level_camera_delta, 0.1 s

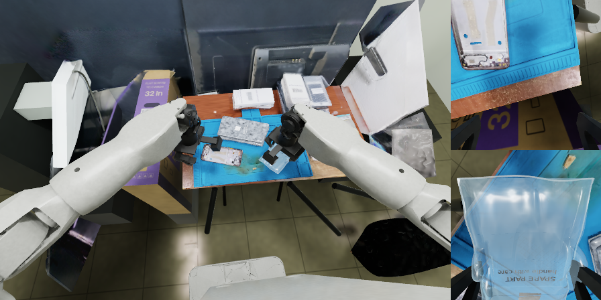R 205 727 372, 2 100 -2, -72 3 69, 80. L -116 690 353, -1 100 -3, -20 -3 -98, 88. Base. Head -7 62. Camera 808, 0 89 46, 100 0 0

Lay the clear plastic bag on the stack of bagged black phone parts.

R476483524501523501495 L498497503501500500502 B500500500
